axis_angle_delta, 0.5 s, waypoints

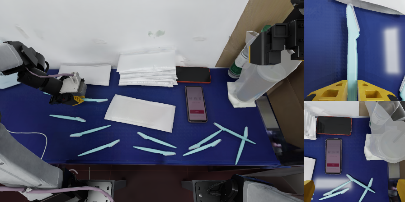R 283 -271 300, 47 1 -88, 2 -100 0, 94. L 318 279 39, 2 -50 -87, -100 1 -3, 9. Camera 52 -1 541, 45 1 -89, 0 -100 -1

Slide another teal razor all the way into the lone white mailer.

right position: 0.0 0.0 0.0; rotation: 0.03 -0.98 0.18 0.1
left position: -0.2 -0.4 -1.3; rotation: -0.46 0.64 -0.62 1.8; gripper: 0.0
